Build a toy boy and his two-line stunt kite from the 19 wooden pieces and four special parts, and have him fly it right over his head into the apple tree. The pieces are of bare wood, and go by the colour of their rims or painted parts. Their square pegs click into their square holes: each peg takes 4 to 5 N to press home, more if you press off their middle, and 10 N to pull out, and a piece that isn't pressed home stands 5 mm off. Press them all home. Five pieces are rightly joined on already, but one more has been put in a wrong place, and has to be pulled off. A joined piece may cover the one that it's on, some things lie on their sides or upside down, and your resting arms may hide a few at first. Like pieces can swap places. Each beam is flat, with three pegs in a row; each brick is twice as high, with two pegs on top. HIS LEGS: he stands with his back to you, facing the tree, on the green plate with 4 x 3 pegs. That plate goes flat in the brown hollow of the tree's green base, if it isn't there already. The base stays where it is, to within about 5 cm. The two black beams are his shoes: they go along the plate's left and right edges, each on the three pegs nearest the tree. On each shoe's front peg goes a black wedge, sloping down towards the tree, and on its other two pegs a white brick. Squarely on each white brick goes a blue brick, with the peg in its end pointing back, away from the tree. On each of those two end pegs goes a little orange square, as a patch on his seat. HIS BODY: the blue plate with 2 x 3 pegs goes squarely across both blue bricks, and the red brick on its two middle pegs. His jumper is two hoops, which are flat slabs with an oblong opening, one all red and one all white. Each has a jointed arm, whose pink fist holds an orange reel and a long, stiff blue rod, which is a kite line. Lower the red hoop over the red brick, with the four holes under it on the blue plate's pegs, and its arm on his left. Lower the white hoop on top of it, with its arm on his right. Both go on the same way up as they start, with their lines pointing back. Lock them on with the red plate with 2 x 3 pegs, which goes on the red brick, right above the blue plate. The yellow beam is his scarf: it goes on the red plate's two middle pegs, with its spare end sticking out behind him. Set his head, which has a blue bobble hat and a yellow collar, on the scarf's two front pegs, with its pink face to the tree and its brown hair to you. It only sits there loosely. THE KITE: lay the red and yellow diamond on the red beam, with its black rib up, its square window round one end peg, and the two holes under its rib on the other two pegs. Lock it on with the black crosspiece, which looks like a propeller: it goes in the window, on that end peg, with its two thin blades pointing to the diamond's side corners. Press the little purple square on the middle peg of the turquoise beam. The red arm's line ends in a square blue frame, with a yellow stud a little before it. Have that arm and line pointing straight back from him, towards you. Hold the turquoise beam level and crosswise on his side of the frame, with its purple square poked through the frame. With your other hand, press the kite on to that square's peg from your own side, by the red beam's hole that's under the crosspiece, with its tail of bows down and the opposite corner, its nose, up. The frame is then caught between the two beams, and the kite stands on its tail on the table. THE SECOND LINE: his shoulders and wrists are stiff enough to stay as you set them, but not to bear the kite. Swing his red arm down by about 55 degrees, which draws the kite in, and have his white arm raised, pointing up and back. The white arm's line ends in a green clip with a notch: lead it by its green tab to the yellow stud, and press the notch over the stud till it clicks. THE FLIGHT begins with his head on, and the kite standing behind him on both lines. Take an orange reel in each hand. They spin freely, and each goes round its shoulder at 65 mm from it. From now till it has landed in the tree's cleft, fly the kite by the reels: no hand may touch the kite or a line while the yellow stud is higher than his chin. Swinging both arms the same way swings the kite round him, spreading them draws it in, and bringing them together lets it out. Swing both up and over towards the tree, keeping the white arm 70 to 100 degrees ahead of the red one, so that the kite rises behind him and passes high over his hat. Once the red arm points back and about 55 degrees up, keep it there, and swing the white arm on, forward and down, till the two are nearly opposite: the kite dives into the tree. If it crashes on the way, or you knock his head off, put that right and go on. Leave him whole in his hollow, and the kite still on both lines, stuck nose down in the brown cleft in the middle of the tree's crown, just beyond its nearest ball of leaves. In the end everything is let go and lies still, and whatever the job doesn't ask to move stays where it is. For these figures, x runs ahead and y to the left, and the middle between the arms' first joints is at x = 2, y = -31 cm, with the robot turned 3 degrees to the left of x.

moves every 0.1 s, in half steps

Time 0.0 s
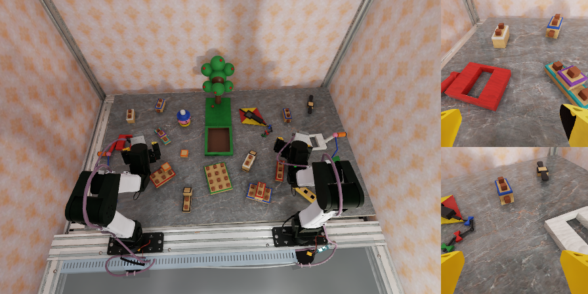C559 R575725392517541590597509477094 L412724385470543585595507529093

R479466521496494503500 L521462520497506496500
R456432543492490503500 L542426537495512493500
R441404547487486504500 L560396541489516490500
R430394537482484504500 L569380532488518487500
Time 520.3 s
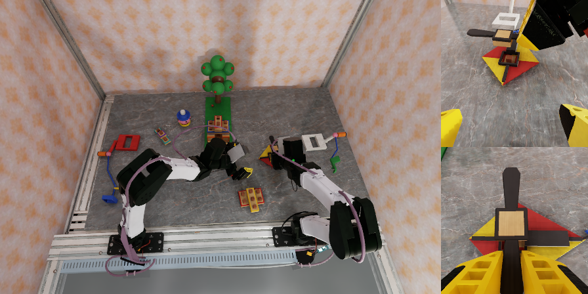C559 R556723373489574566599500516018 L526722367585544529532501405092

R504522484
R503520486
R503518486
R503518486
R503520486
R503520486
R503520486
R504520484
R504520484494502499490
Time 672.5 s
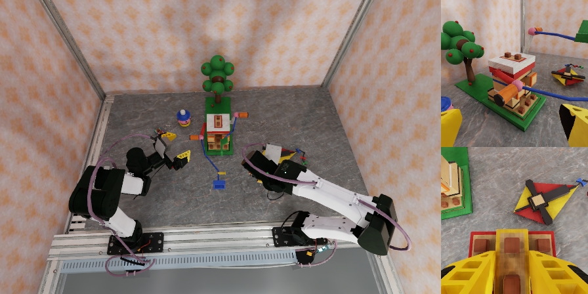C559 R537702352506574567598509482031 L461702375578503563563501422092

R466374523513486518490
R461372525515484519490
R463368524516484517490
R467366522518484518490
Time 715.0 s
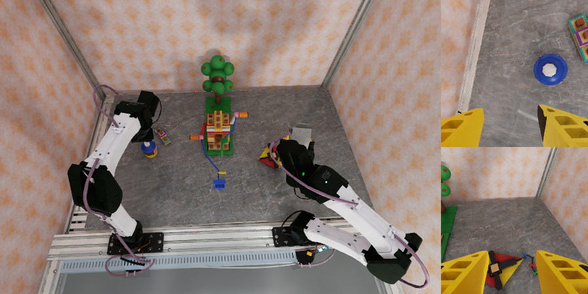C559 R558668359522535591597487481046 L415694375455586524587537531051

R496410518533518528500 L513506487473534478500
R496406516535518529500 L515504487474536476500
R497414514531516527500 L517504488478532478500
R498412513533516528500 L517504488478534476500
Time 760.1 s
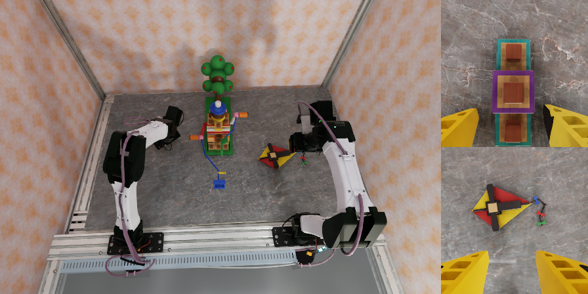C559 R569688364498592540600500505046 L433738403468586539576499565061

L504504500496504503500
L504506500496504503500
L504504500496504503500
L504502500
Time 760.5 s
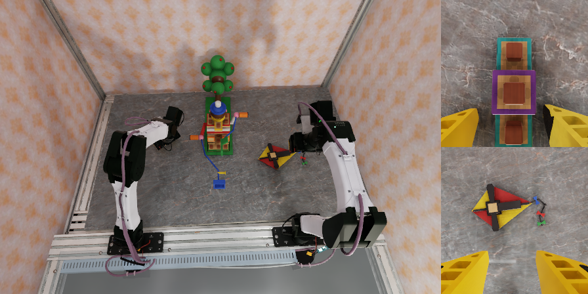C559 R569688364498592540600500505046 L433739403467586539576500565061

L504500502
L504500502
L504500502
L504500502
L504500502
L504498502
L504498502
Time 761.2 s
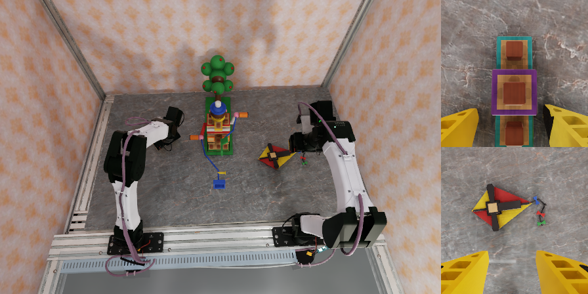C559 R569688364498592540600500505046 L432739403467586538577501564061

L505496503
L505494503
L507492504
L507490504
L507490504500502500460
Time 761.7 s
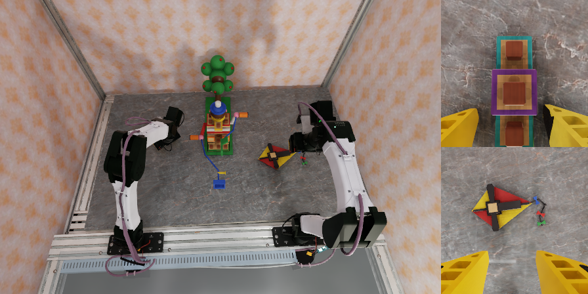C559 R569688364498592540600500505046 L432739403467586538577501564061

L506490505500502500460
L504490504500502500460
L504490504500502500470
L506490505500502500470
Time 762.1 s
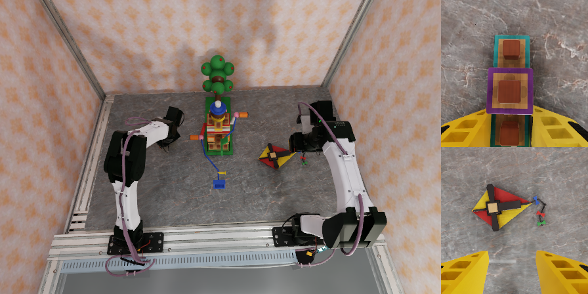C559 R569688364498592540600500505046 L432739403467586538577501564031

L506490505500502500470
L506490505
L506490505
L506490505
L505492503
L503496499
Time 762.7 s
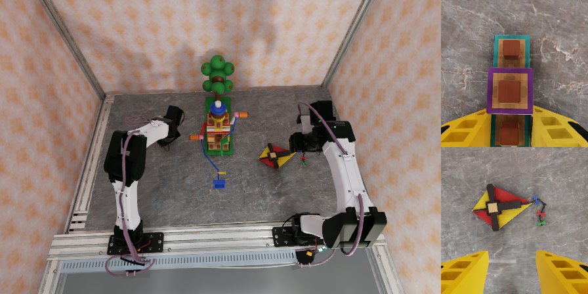C559 R569688364498592540600500505046 L433738404467586539577500564031

hold
hold
R485496504500502509508 L504468502503502499490
R470492505498504517508 L508438506507504499490
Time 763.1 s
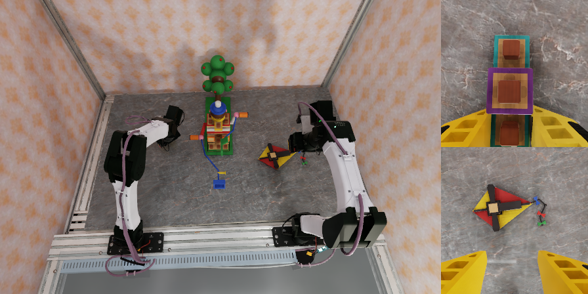C559 R569688364497591540600501505051 L433738404467586538577501564031

R457488505498506526500 L510410512511504496490
R463494502496506522500 L510416512513504497490
R456498498492506525500 L517398502515508496490
R449500495489506530500 L526386493515514496490
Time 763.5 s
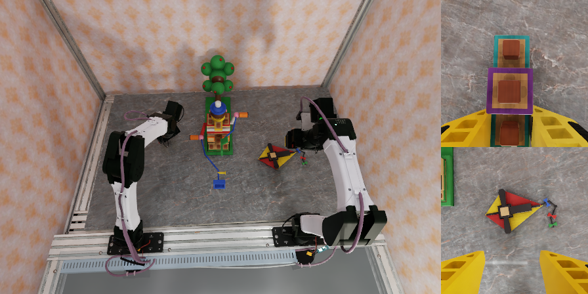C559 R566686365490591541599510502053 L433732405468586540578500563031

R445500495488506532500 L530380488514518498490
R441498493486508533500 L536372487515520496490
R439496492485508535500 L536372482515522496490
R439496492485508535500 L532378476513522497490
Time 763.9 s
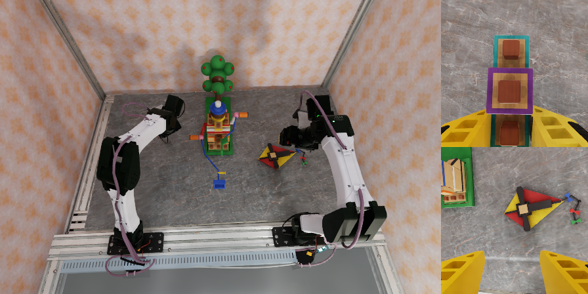C559 R558685365477590537597526497053 L438717403471584546583498555031

R441496488483508534500 L531380469513524497490
R439494488480508535500 L533380465513524497490
R439492488481508533500 L532384462513524496490
R440492486479508534500 L529382459513524496490
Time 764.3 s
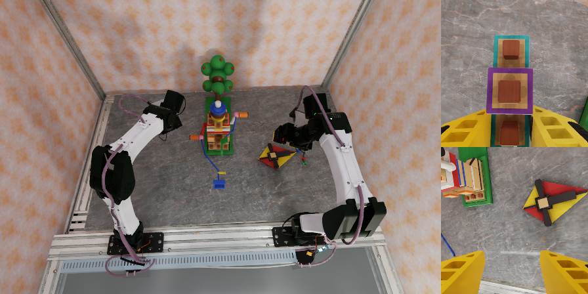C559 R552684365467588534592538492053 L441706400474582551588498547031

R441492484477506533500 L529384454513526496490
R444490483477506533500 L528386453512526495490
R438488480474506534500 L532390449513530496490
R436486477471508537500 L535392444513532496490
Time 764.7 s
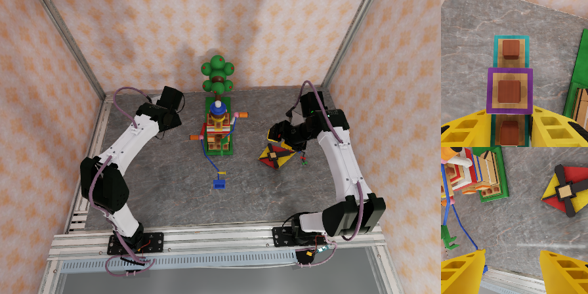C559 R544681364454584527584551484053 L444691394480579557593498536031

R444488479474506530500 L531412451512528495490
R442486478471506532500 L541430453511534496490
R438480476467506535500 L552444459512540499490
R433476473462506539500 L563454455511548501490
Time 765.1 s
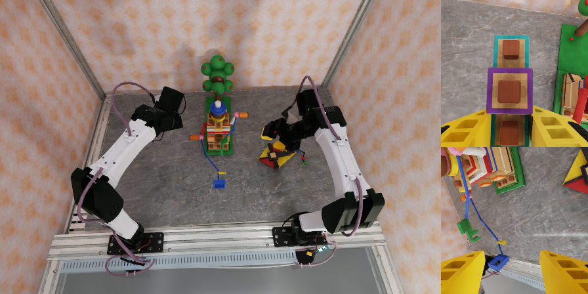C559 R537678363443579521575561475053 L450683388487577562598500521031

R430474470458508539500 L567462451512552504490
R432472466456506539500 L564464452512552504490
R433468464454506538500 L567462455514554503490
R435466465453506537500 L569456461520554501490
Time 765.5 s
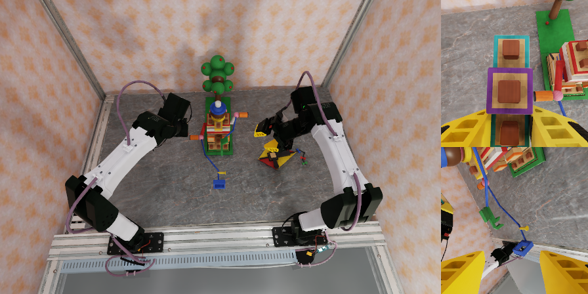C559 R529674360431571511563568462053 L458681381497577564600507496031

R437466464448504537500 L568454458521554499490
R440464463447504534500 L568452458523554498490
R443464463445502533500 L568450458524552496490
R444462461445502533500 L567450455524552496490
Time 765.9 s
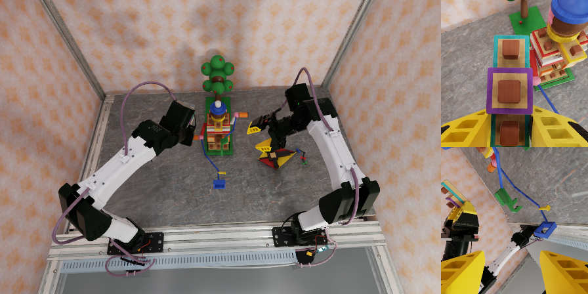C559 R523669358422562502553568449053 L466678375508574567596513475031

R446460460444500532500 L565450454526552497490
R448460461443500530500 L562450452527554495490
R452460463441498529500 L561448450527554495490
R454460462437498527500 L559446449527552495490
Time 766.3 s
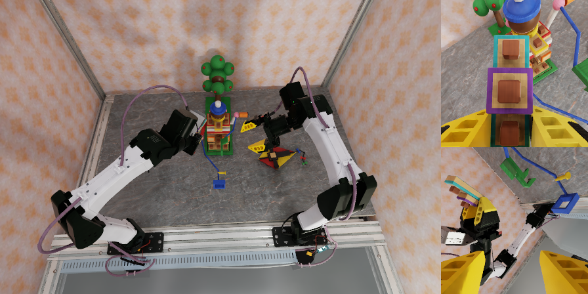C559 R515663354413549490542561433053 L474675367522570568585521451031

R456460463436496526500 L560446447528552494490
R467472468450496520500 L559448444530552495490
R478482473464496513500 L555450443530552495490
R486490479476498508500 L554448440530552493490
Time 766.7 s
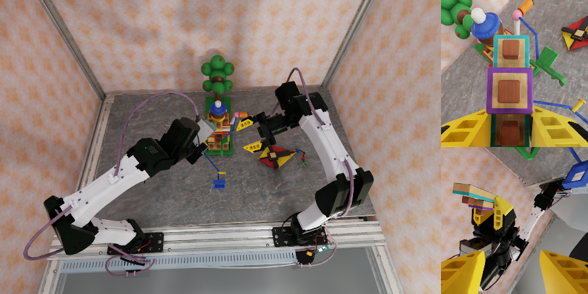C559 R512660352410540483538553424053 L481672359534566567569531435031

R489494481479496505500 L550446440531552491490
R489496481482496504500 L539452457524540487490
R488498483485496504500 L538456461521536488490
R490498484485496504500 L538462463521534488490
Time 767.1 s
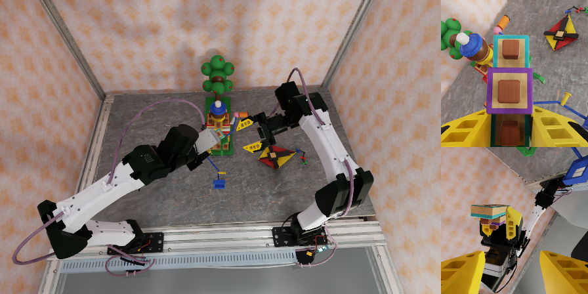C559 R512659352410539482537551423053 L484669354543562566557538427031

R490498484487496504500 L540466460521536490490
R490498484487496504500 L530466466516528486490
R490498484487496504500 L528460471515524483490
R490498484487496503500 L525460472515522483490
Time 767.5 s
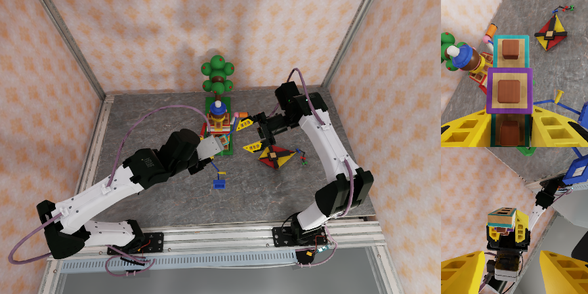C559 R512659352410539482537551422053 L488669350548561563546544423031

R490498484487496503500 L527462469515524483490
R490498484487496503500 L527464469515524483490
R490498484487496503500 L526464470513522482490
R490498484489496504500 L526464470513522482490
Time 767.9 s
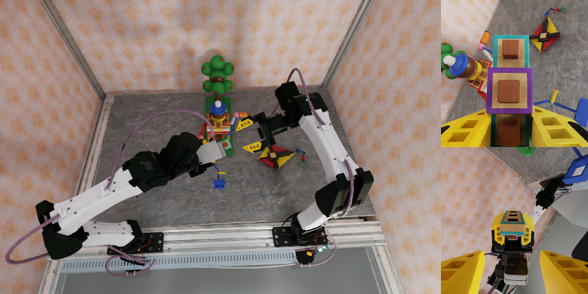C559 R512659352410539482537551422053 L490669347551560562539548421031

R490498484489496504500 L522464473512520481490
R490498484489496504500 L520464479510516480490
R490498484489494504500 L515464483508512479490
R490498484489494504500 L516464486506512479490
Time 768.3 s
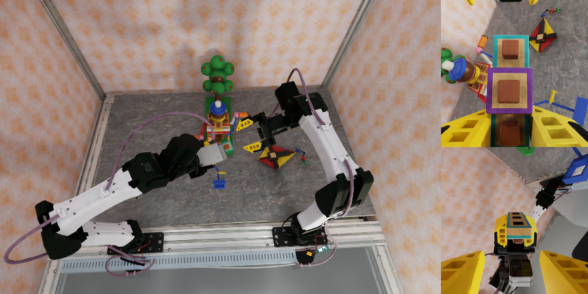C559 R512659352410539482537550422053 L490669346553559561536549421031

R490498484489494504500 L514464485506510479490
R490498484489494504500 L514464485506510479490
R489498486489496504500 L514464485506510479490
R489498486489496504500 L514464485506510479490
R491500487489494504500 L514464485506510479490
R491498487489494504500 L514464485506510479490
R491498487489496504500 L514464485506510479490
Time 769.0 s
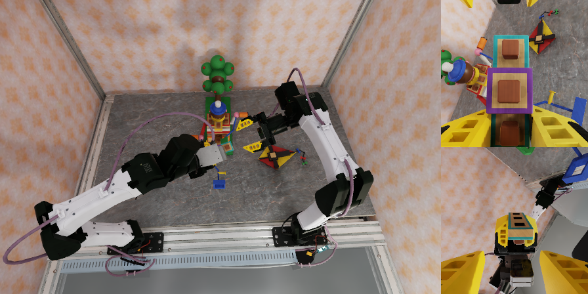C559 R512659352410539482537550422053 L491668345555558560535549420031

R491500487489496504500 L513466488505508480490
R492500485489496504500 L513474496505504485490
R491500487489496504500 L512486499503502490490
R489500486489494504500 L511496501501502494490
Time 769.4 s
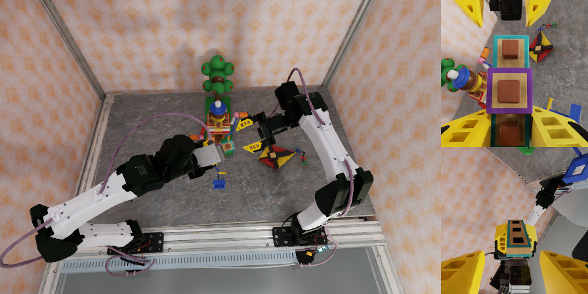C559 R512659352410539482537550422053 L491665344560554560536549420031

R490500484489494504500 L508498502
R491500487489496504500 L505496503
R491500487489496504500 L505496503
R490500484489496504500 L504496504
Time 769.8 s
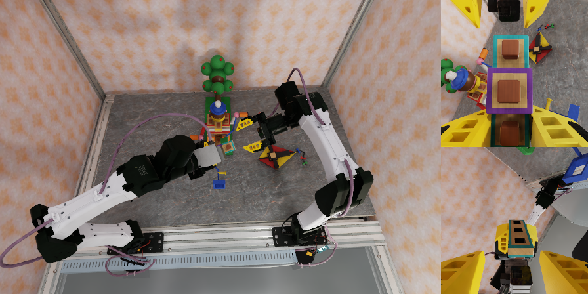C559 R512659352410539482537550422053 L492665343560554559536548420031

R490500484489496504500 L504496504
R492500485489496504500 L504496504
R491500487489494504500 L503496504
R491500487489494504500 L503496504
R490500484489496504500 L503496504
R491500487489496504500 L503496504
R483504480489496508500 L503496504
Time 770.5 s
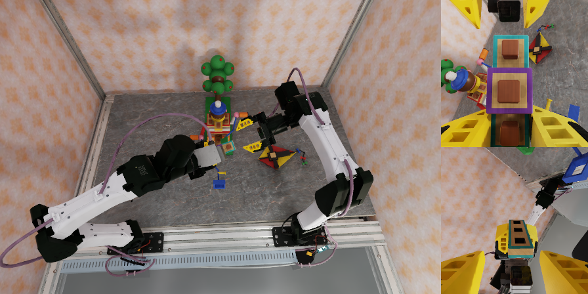C559 R512659352410539482537550422053 L492665343561553559536548420031

R478506476488496510500 L503496504
R473508473488498510500 L503496504
R478498476493498510500 L501496503
R480490477496498512500
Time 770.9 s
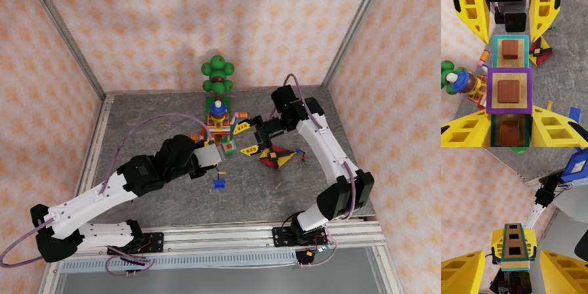C559 R509661350409537481536547420053 L492665344561552559536548420031

R480492477496498513500
R479498474494498513500
R478498473494498513500
R482494478496496512500
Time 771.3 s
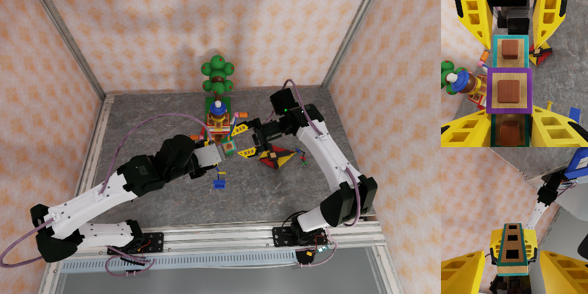C559 R507662349408535482534547419053 L492665344561552559536548420031

R487492482497496510500
R489492486498496508500
R491496482496494507500
R492498480495494506500
